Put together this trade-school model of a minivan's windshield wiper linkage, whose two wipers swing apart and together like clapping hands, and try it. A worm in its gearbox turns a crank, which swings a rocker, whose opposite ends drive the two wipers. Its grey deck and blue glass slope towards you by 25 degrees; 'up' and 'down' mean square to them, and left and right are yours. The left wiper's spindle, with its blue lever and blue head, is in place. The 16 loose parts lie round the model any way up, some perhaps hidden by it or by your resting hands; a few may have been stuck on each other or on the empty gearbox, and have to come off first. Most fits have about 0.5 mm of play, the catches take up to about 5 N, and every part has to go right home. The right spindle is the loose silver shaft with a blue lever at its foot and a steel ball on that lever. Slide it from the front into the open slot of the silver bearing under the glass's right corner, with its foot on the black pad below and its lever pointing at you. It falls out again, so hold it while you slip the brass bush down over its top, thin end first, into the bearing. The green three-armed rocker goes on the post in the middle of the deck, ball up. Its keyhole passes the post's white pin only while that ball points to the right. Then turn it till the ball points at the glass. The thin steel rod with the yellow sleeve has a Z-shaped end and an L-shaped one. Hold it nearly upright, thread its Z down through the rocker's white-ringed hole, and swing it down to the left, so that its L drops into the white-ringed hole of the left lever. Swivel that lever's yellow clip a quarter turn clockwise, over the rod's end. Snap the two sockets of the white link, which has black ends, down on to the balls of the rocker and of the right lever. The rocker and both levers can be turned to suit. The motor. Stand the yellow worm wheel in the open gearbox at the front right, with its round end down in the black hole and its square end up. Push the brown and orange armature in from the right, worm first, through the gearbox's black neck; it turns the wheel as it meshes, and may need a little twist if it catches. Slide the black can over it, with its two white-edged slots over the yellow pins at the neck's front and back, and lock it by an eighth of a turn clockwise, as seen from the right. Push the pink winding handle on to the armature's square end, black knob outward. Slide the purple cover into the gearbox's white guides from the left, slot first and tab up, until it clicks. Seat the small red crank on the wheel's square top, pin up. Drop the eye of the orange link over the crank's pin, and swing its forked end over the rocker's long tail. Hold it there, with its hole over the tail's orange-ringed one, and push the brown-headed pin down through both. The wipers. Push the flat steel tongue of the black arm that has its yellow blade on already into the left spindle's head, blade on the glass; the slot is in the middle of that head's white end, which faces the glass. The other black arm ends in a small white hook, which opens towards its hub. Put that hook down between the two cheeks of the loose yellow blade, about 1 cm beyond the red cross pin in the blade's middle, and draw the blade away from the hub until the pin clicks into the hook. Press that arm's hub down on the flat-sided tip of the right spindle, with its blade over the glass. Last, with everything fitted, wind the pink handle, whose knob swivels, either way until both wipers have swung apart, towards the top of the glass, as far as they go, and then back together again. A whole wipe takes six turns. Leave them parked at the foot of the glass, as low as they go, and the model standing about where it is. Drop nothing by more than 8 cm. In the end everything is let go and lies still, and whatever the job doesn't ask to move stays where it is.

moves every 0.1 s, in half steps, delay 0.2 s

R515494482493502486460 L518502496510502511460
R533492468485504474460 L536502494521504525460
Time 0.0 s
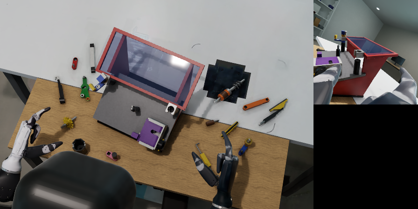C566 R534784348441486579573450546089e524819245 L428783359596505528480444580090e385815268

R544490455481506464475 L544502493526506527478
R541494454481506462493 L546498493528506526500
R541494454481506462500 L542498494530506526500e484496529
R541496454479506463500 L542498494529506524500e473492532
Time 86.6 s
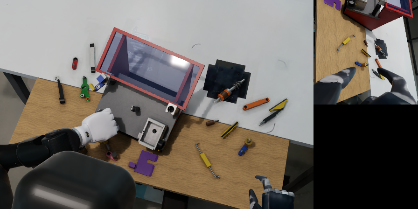C566 R562774318473561575527430566034e579772209 L459810367481590538592504538026e384791337

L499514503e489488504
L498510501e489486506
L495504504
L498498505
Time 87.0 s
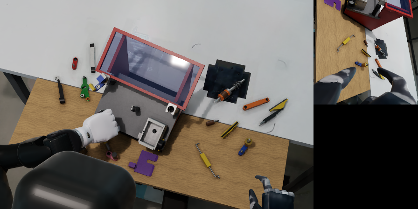C566 R562774318473561575527430566034e579772209 L460812367481591538592504538026e383791336

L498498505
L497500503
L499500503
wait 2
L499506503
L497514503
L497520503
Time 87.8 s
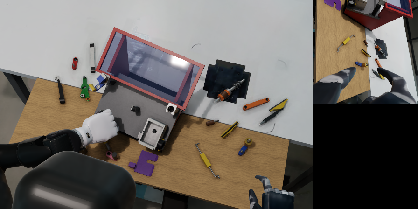C566 R562774318473561575527430566034e579772209 L459812368480590539592503539026e382790337

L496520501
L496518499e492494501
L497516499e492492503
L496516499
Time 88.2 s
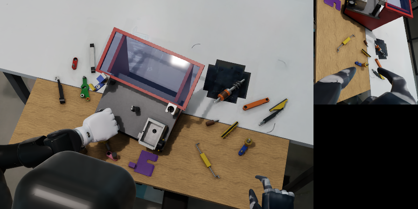C566 R562774318473561575527430566034e579772209 L459814369481590539592503539025e382790336

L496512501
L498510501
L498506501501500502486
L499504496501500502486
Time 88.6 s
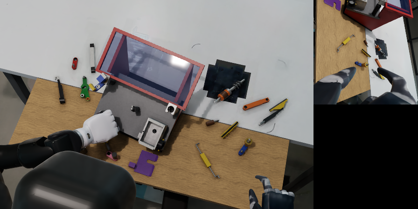C566 R562774318473561575527430566034e579772209 L459816369481590539592503539025e380790336

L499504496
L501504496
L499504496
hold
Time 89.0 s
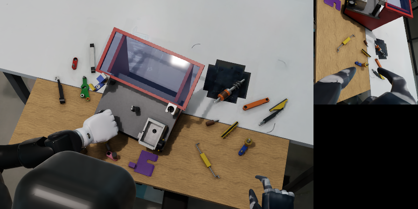C566 R562774318473561575527430566034e579772209 L459817369480590540592503539010e380790336

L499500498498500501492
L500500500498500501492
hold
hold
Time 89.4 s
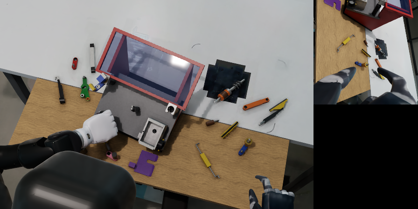C566 R562774318473561575527430566034e579772209 L458817369480590539592504539000e380790336

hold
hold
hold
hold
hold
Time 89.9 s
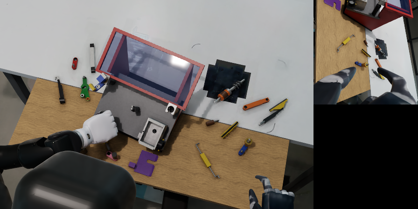C566 R562774318473561575527430566034e579772209 L459817369480590539592504539000e380790336

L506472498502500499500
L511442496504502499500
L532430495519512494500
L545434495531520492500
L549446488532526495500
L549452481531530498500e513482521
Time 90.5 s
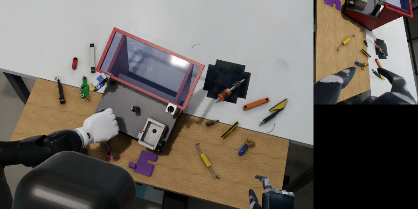C566 R562774318473561575527430566034e579772209 L461808368482587546593501536000e382788339

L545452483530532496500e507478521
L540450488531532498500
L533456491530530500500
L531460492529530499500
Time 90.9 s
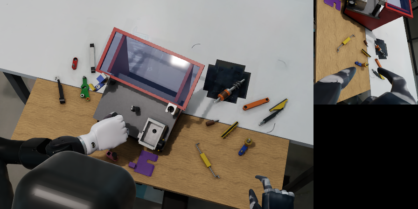C566 R562774318473561575527430566034e579772209 L470800365495576564599493516000e385785342

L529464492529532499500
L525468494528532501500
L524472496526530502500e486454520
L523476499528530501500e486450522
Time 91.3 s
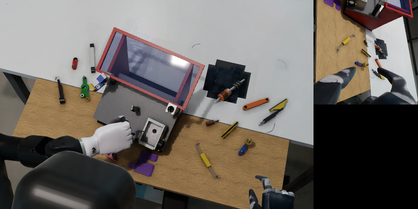C566 R562774318473561575527430566034e579772209 L476793362513562577599491491000e384781345

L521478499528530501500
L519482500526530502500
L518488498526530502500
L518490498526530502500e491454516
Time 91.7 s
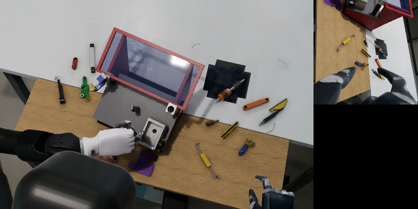C566 R562774318473561575527430566034e579772209 L482788361531548582594494468000e382774348

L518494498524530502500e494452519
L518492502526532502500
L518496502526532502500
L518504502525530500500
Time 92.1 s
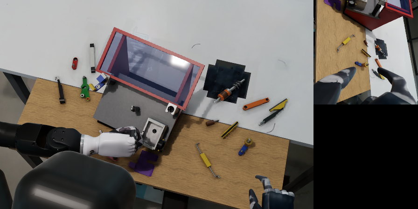C566 R562774318473561575527430566034e579772209 L486786359550534580584501446000e380768350

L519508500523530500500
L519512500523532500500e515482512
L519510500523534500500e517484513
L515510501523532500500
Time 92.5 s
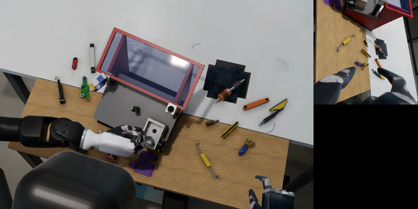C566 R562774318473561575527430566035e579772209 L489788358570520569568513428000e381765351

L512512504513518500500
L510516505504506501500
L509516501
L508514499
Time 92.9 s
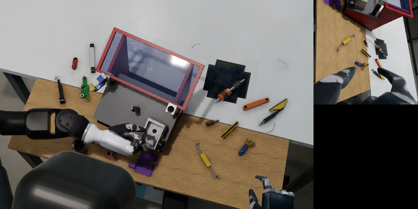C566 R562774318473561575527430566035e579772209 L491790359578514561558521421000e384764353

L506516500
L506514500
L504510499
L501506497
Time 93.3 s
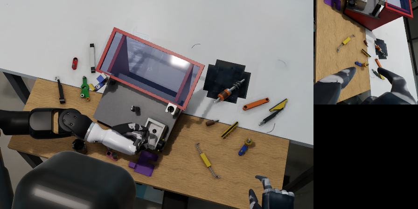C566 R562774318473561575527430566035e579772209 L493791360579513560557521421000e385765353

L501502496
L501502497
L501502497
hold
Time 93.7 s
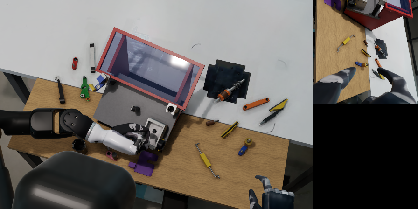C566 R562774318473561575527430566035e579772209 L493792360579513560557522421000e386765353

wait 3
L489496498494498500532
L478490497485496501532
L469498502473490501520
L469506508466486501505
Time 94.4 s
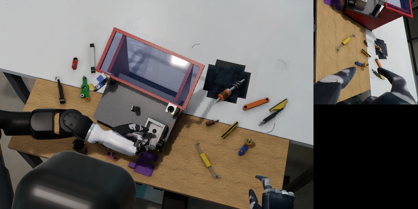C566 R562774318473561575527430566035e579772209 L492792359579516560557518420024e385765353

L466516512463484504500
L466520512463484504500
L464518512465484503500
L464520512465484503500
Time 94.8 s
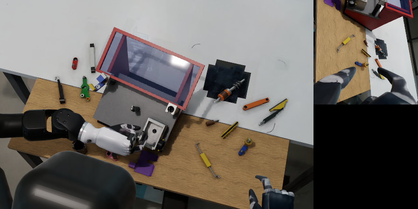C566 R562774318473561575527430566035e579772209 L487793360574529561563501423026e380765351

L463520515463484502500
L463522515463484502500
L463522515465484503500
L462522513465484503500
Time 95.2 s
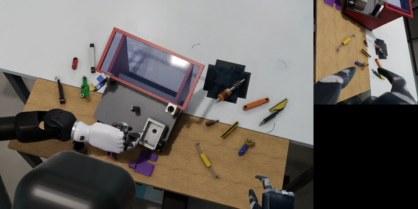C566 R562774318473561575527430566035e579772209 L481796361567546558571482432026e376766348

L464520512463484504500
L464520512463486504500
L465518514465486503500
L463518515465484502500
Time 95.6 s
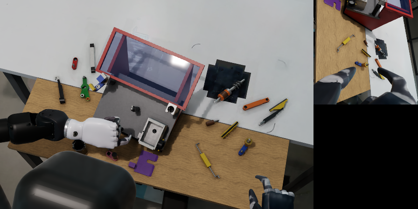C566 R562774318473561575527430566035e579772209 L475800363561561551578468446026e372766345

L462518513463484502500
L464520512463486504500
L464518512465486503500
L465516514465484502500
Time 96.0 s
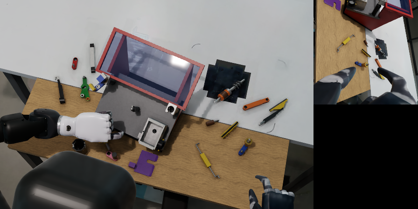C566 R562774318473561575527430566035e579772209 L469804365555574539583457464026e368766343

L464518512465484502500
L464520512465486503500e489480499
L464520512463486504500e492476503
L463520510463486504500
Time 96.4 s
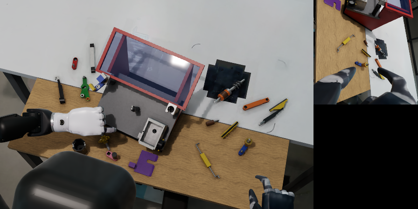C566 R562774318473561575527430566035e579772209 L462808367551583522586450488026e366765341

L467512514465486502500
L468518511465486503500
L472522510468486505500
L477520506472490503500e503482509
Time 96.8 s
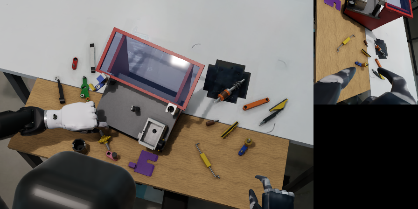C566 R562774318473561575527430566035e579772209 L456811368549587506587450507026e364763341

L483514506482494502500e506478513
L493512504494498502500
L506504504
L506510500
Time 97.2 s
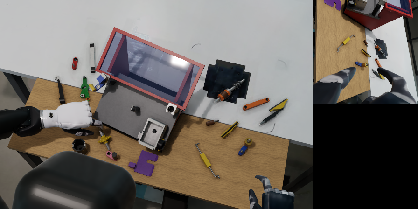C566 R562774318473561575527430566035e579772209 L452816369547588495587455520026e365761342

L508512499e513496513
L506514500e515492514
L506512500
L506500504
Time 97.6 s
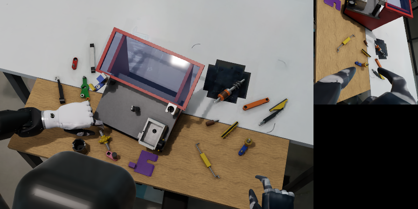C566 R562774318473561575527430566035e579772209 L453818369547588495587455520026e366761343

L503496503
L501496504
L501496504
L501496504
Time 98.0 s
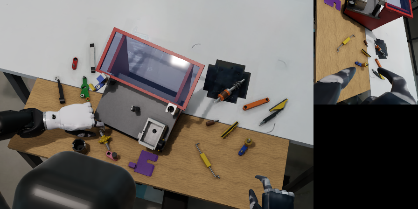C566 R562774318473561575527430566035e579772209 L453819369547588495587455520026e367761344

L503496501
hold
hold
hold
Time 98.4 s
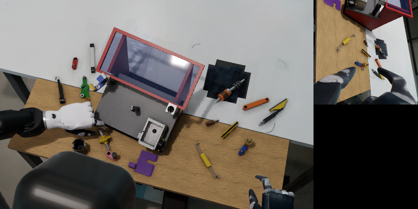C566 R562774318473561575527430566035e579772209 L454818370547588495587455520026e368761344

L504506499
L508512497
L508516497498502501500
L506518498
L504514499e515494514
L505512496e516492516
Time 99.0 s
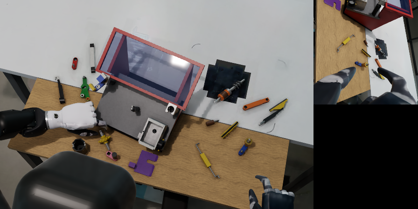C566 R562774318473561575527430566035e579772209 L455820370547588495587454520026e369762345

L504514499
L506506504
L503508501
L501506502
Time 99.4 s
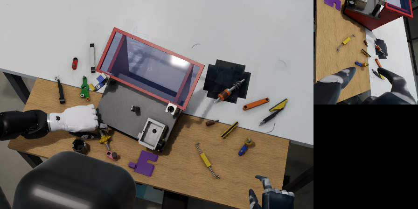C566 R562774318473561575527430566035e579772209 L456822369547588493587455520026e371762346

L500504500e509494508
Le506494506
hold
hold
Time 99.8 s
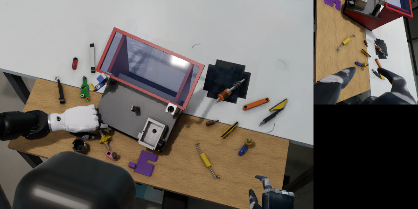C566 R562774318473561575527430566035e579772209 L456823369547588494587455520026e372762347

hold
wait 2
L499500503500502500487
L499500504500502500487
L499502504500502500488
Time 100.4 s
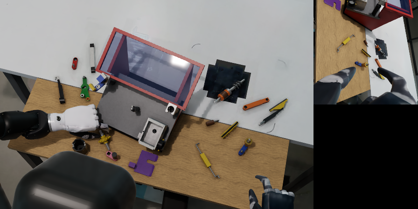C566 R562774318473561575527430566035e579772209 L456823369547588494587455520026e372762347

L501500502500500500495
hold
hold
hold
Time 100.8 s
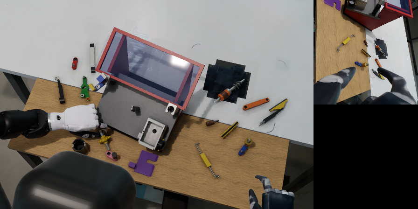C566 R562774318473561575527430566035e579772209 L456823369548588493587454520013e373762347

hold
L501500502500500500489
L501500502500500500489
hold
hold
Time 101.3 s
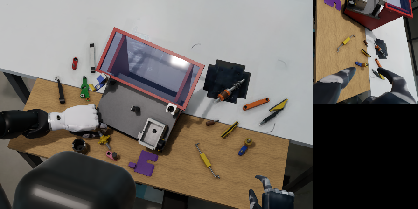C566 R562774318473561575527430566035e579772209 L456823369547588493587455520006e373762347

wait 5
L500484500
L500466500
L500440500
L497422503
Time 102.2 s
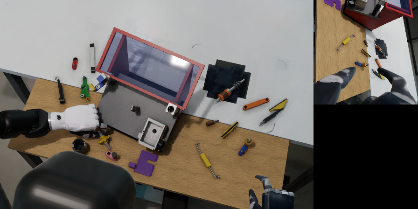C566 R562774318473561575527430566035e579772209 L457821369547588492587455519006e372759348

L496442506
L496472506
L497494503
hold
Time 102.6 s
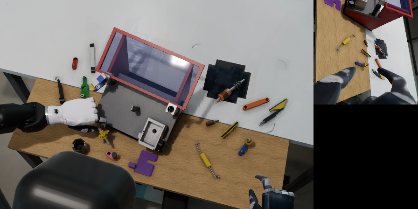C566 R562774318473561575527430566035e579772209 L457811370547588494587455519006e369754347

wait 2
L505482496506504500498
L513464494513508500498
L521458495525516500498
L525456500534520501498
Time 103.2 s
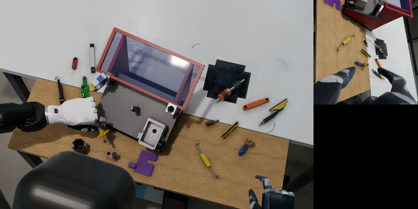C566 R562774318473561575527430566035e579772209 L457810369547588494587455517006e369752348

L528460497536520500498
L530460496536520500498
L532462493535522498498e518470515
L533462493535522498498e523470518
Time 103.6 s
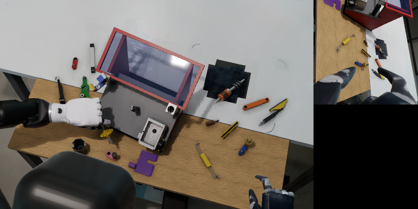C566 R562774318473561575527430566035e579772209 L461804367546589507589454496006e370748349

L533466491534522501498
L535468490534522501498
L533470493536522500498
L533472493536522500498
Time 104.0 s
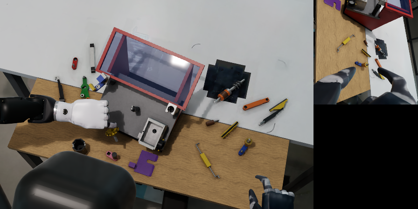C566 R562774318473561575527430566035e579772209 L467797366548585523586459470006e374743351

L533474491534522501498
L535474490534522501498
L535476490534522501498
L535476490536522500498
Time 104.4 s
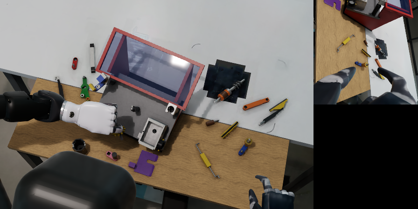C566 R562774318473561575527430566035e579772209 L472793365551579535581471449006e377740354

L535480490535522498498
L535482490534524499498
L535486490534522501498
L535486490534522501498
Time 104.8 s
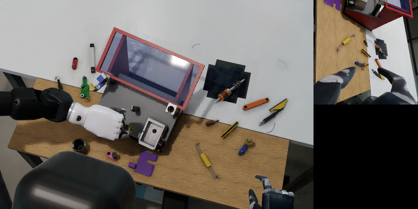C566 R562774318473561575527430566035e579772209 L478790363556569545572485432006e382738356

L534488488534522501498
L532492489534522501498
L534498488534524501498
L534500488534524501498
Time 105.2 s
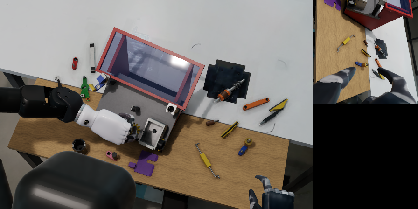C566 R562774318473561575527430566035e579772209 L483789362562559551563501422006e387736358

L532504489534522501498
L530508490534522501498
L528512490532522502498
L527512491530520500498
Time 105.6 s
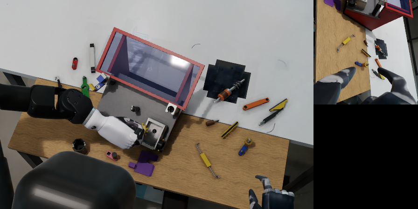C566 R562774318473561575527430566035e579772209 L488790361570547554550522416006e392735360

L517506494519512500498
L510508499509506501498
L510512503
L510514503e507518502
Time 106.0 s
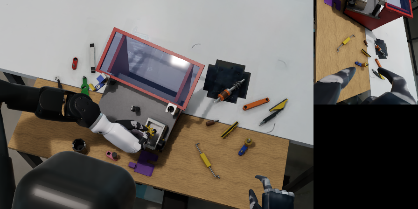C566 R562774318473561575527430566035e579772209 L492792360575539553541536416006e397735361

L508516504e505520502
L508516504
L506514500
L504508499
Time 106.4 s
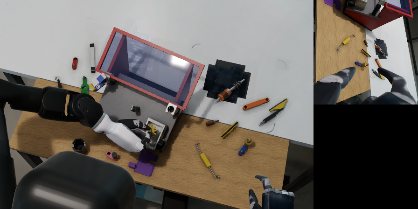C566 R562774318473561575527430566035e579772209 L494793361576538554541537417006e399736362

L502504499
hold
hold
L503508503
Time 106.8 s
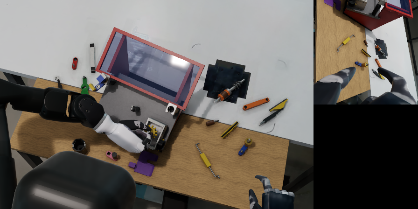C566 R562774318473561575527430566035e579772209 L494794361576538553540537416006e399738362

L504512507
L504514507502500499499
L506514504
L503510501
L502504499
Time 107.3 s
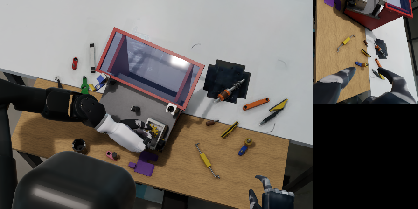C566 R562774318473561575527430566035e579772209 L495796362576537554540538417006e400739362

hold
hold
L503502501
L503504501
L501506502501500502499
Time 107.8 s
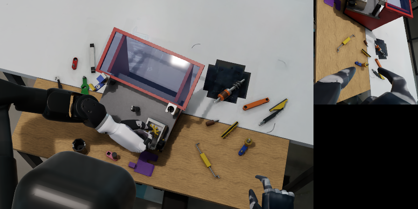C566 R562774318473561575527430566035e579772209 L495797362576537554540538417006e401740362

L501506502
L499506503
L501506504
L501510504
